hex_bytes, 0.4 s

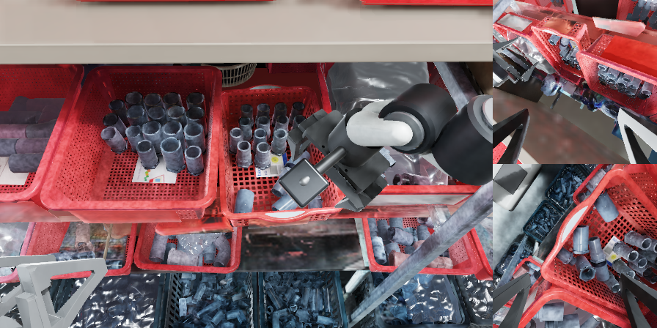R 110 429 282, -23 97 12, -64 -24 73, 89. L -178 347 119, 53 54 65, -82 51 23, 89. Camera 600, 0 81 58, 100 -1 0

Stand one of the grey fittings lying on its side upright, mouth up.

7DA8B5A089EA6C49A802477E8D1A4A9709A96F102D
